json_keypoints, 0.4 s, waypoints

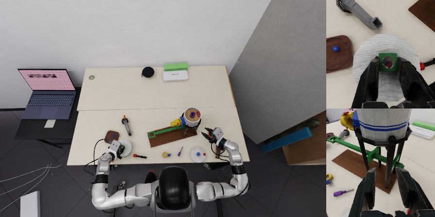R 315 -200 191, 67 68 -32, 71 -70 -1, 31. L 255 307 88, 61 -32 -73, -47 -88 0, 25. Camera 20 39 1116, 44 0 -90, -2 -100 -1
{"right": {"points": [235.3, -281.2, 228.5, 297.1, -182.1, 190.7, 333.4, -218.0, 190.4]}, "left": {"points": [182.4, 345.7, 175.1, 244.6, 287.0, 88.0, 265.7, 326.8, 87.9]}}

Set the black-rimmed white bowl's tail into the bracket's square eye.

{"right": {"points": [219.8, -244.4, 227.5, 236.0, -124.0, 211.2, 277.3, -143.0, 189.6]}, "left": {"points": [171.1, 306.0, 193.2, 242.6, 252.0, 111.7, 264.7, 272.3, 124.2]}}
